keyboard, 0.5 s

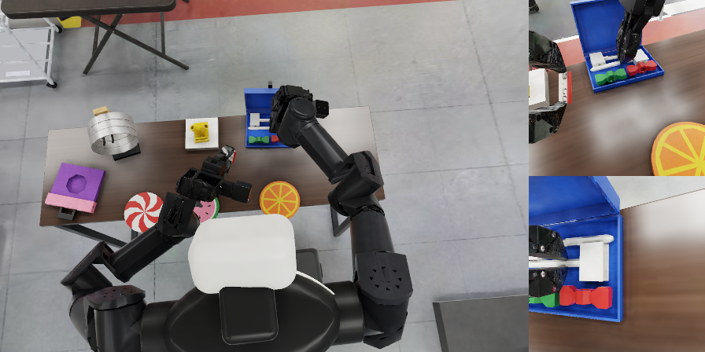R 10 1232 558, -25 97 7, -1 7 -100, 10. L -119 1153 424, 27 72 64, -25 69 -68, 39. Camera 1269, -1 95 30, 100 1 0

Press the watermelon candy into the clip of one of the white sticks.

R> x10 L> a20 r9 w14 k5 q16 l12 x39
